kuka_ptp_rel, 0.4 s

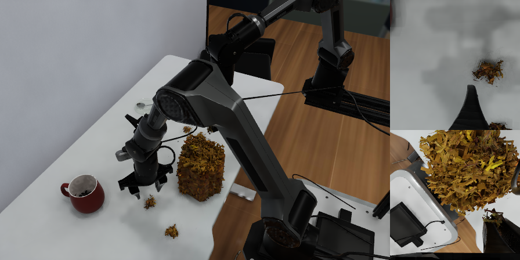R joints 56 123 -92 4 65 -1, 251 55 201, -4 6 -100, 81 -58 -6, 12. L joints -8 128 -62 1 23 29, 364 250 71, 7 -1 -100, -63 -78 -4, 52. Camera 39 618 780, 31 -64 -71, -90 -43 0

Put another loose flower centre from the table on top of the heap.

R: PTP_REL {A1 0.63, A2 1.26, A3 -2.42, A4 -0.01, A5 1.16, A6 0.36}
R: GRIP(0.0)
L: PTP_REL {A1 0.05, A2 1.02, A3 -0.69, A4 -0.01, A5 0.18, A6 -0.04}
L: GRIP(52.5)
